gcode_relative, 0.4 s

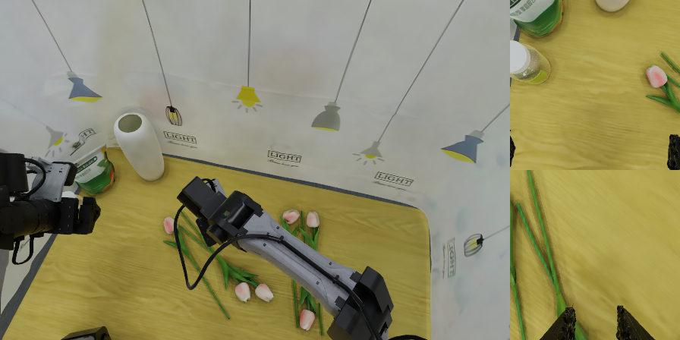R 298 67 154, 34 14 -93, 53 -85 7, 28. L 257 359 270, 46 0 -89, 1 -100 1, 94. Camera 25 -14 895, 50 1 -87, 7 -100 2

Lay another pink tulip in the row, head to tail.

T1 G91 G1 X8.8 Y39.9 Z-38.5 A0.0 B3.1 C6.7 S28.6
